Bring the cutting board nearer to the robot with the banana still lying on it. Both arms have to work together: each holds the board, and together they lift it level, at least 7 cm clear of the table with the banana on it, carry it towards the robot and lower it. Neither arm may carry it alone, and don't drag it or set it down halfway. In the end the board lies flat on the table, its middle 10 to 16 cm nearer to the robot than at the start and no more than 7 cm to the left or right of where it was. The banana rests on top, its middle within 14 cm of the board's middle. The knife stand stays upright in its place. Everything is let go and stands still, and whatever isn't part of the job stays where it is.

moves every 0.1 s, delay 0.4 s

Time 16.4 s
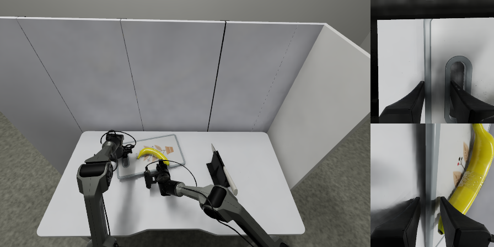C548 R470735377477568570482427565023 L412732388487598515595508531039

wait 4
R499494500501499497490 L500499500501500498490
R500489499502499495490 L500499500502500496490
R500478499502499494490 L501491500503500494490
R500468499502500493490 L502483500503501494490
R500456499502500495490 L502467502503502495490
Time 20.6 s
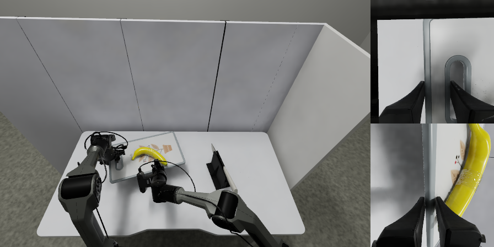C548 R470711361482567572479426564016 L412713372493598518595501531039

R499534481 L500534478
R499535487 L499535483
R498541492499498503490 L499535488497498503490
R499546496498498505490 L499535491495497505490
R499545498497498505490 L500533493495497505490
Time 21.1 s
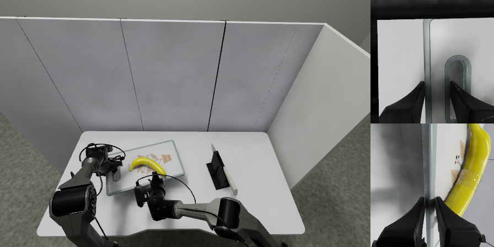C548 R469713349482567572480426564016 L411715360493598518595501531039

R500540499498498503490 L500531493496497504490
R501530500 L500525493496497502490
R501524499 L501520493497497501490
R501517499 L501515493497497500490
R501513498 L501512492497497499490
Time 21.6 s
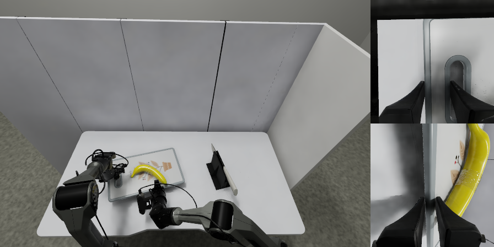C548 R469728346478566572484425564016 L411726357488598518595506530039

R501511498498498499514 L501510492497497499490
R501511498498498499512 L501510492497497499490
R502511499499498499510 L501510492497497499490
R504511499 L500510490497494498490
R505509500498503501500 L500510490497493498490
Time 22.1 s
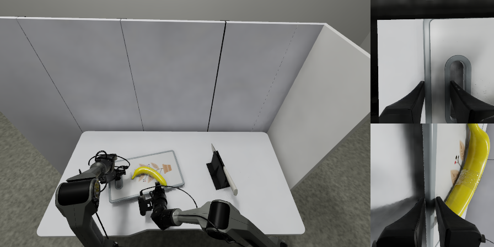C548 R469732346477566572486425564017 L411730357486597518595508530039

R504507501498503501500 L500508491497494499490
R504504499498502501500 L499506492497495499490
R504502497497502500500 L499504494497497499490
R504501494496501499500 L499502495498498500490
R504498492495501499500 L499502496
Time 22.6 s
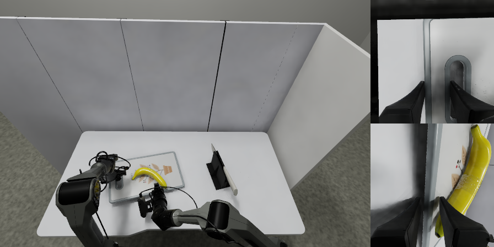C548 R468734345475566571481425563027 L411731357486597518596509528039

R504494490494501498500 L500503497
R504490490494500498500 L499504498499500499490
R503481490495500499500 L499509499500500497490
R501474492497499500500 L499513499500501496490
R499476494 L498512498500501497490
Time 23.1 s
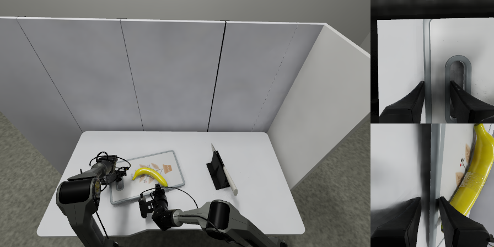C548 R470735344477569569482428566027 L412732356486598517595508531039

R499477496 L498510499501501498490
R500479497 L498509499501502498490
R501479497 L498509499
R500480498 L498508499500502498490
R499483498 L498505498
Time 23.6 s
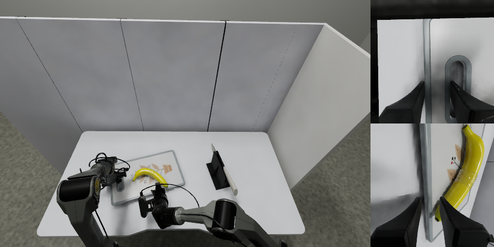C548 R470729342477573565481431570027 L412735356490598517595504532039

R499484499 L499504498
R498483499 L498504498
R498481499 L498504499
R497480499 L498504498500502499490
R497483499 L499504498
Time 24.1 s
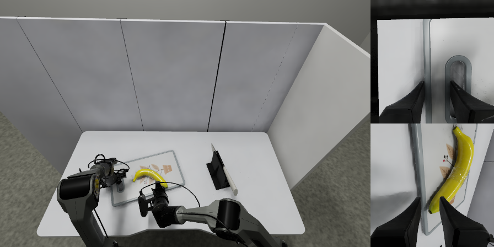C548 R471725341478573564480432571027 L412737356492598518595502532039

R496486499 L499503498
R496489499 L498501499
R497489499 L498501499
R497489499 L498501499
R497490499 L499501499
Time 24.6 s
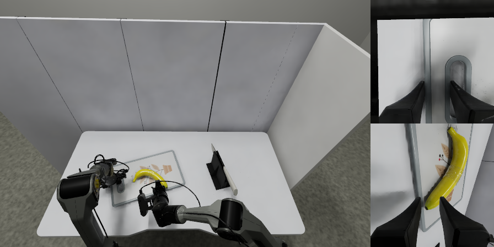C548 R471722341479573564480432571027 L412738356493598518595500532039

R497491500
R498494500
R499497500
hold
hold
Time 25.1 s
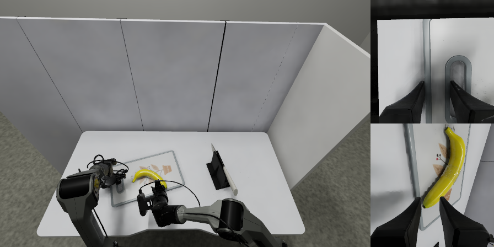C548 R471721341478573565480432570027 L411738356494598518595500532039

hold
L500500499500500500514
L501500499500500500513
L501500499500500500512
hold
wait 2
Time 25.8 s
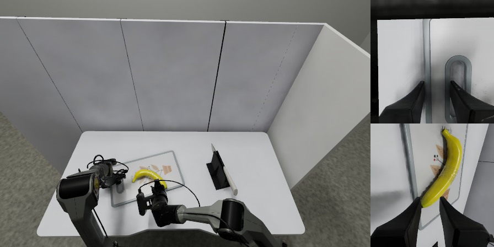C548 R471719341478573565481431570027 L411738356494598518595500531044

L500498500
L500496500
L500487500
L500479500
L500465500
L500456501
L501452501
L502453498
L501468499
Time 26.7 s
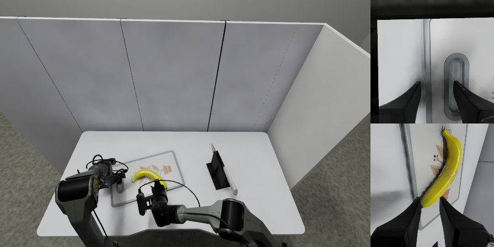C548 R471719341478573565481431570027 L412735355494598518595500532051

L500481501
L500491504
L500493505
L499493505
L499493505
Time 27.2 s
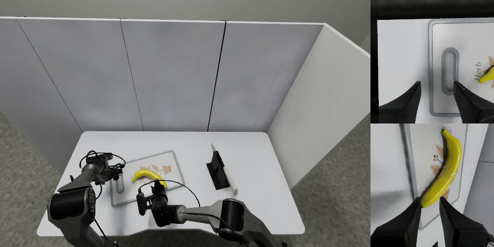C548 R471719341478573565481431570027 L412721353494598516595500532051

L499494505
L500496503
L500498501
hold
hold
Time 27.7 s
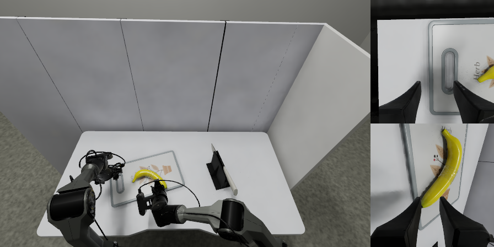C548 R471719341478573565481431570027 L412720353494598517595500532051

hold
hold
hold
hold
hold
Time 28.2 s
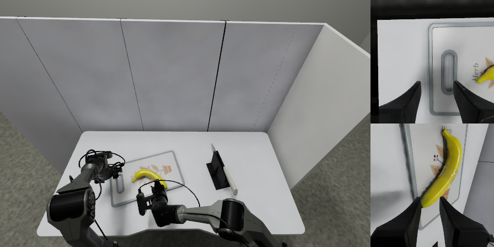C548 R471719341478573565481431570027 L412719354494598518595500532051

hold
hold
hold
hold
hold
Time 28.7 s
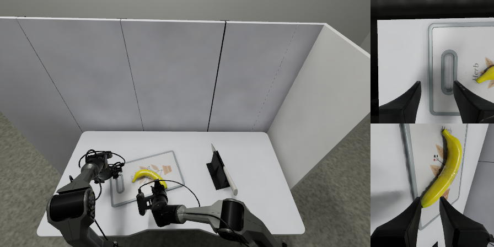C548 R471719341478573565481431570027 L412719354494598518595500532051

hold
hold
hold
hold
hold
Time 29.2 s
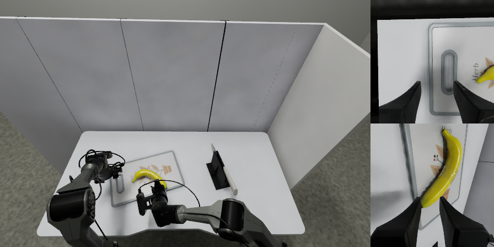C548 R471719341478573565481431570027 L412719354494598518595500532051

done
